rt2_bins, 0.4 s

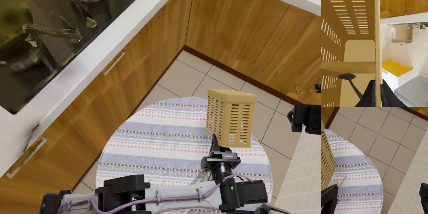R 271 -363 302, 46 -2 -89, -2 -100 2, 90. L 234 -146 175, 98 9 -20, -7 99 7, 4. Camera 31 13 854, 40 3 -92, 7 -100 0

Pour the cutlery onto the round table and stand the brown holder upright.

0 128 128 128 128 128 128 0 137 126 129 128 127 132 255
